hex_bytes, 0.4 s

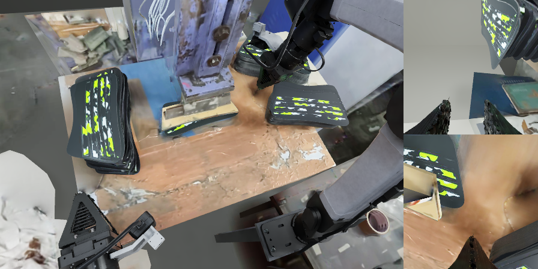R 219 475 365, -26 96 -7, 80 25 55, 0. L -130 424 59, -38 11 92, 5 99 -10, 29. Camera 574, 13 90 41, 99 -14 0

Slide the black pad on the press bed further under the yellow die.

AE781B8788687CD8D0FFF800800800800800800AEA
